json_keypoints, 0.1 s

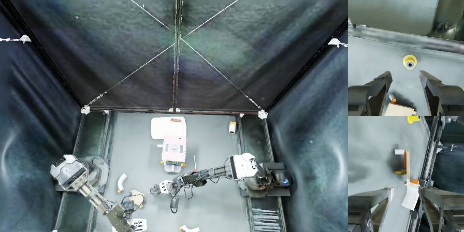R -87 117 72, -26 84 -48, -22 44 87, 39. L -266 187 98, -2 -1 -100, -17 99 -1, 41. Camera -212 12 1254, 44 -1 -90, 2 -100 2
{"right": {"points": [-56.7, 17.1, 130.4, -80.9, 104.5, 46.5, -93.8, 130.4, 98.1]}, "left": {"points": [-263.2, 188.3, 217.7, -271.1, 217.2, 97.6, -260.7, 157.0, 97.9]}}

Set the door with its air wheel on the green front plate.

{"right": {"points": [-61.9, 21.5, 132.4, -87.2, 109.3, 49.1, -99.9, 135.0, 101.4]}, "left": {"points": [-264.2, 195.6, 183.9, -268.8, 225.8, 63.8, -259.5, 164.2, 64.1]}}
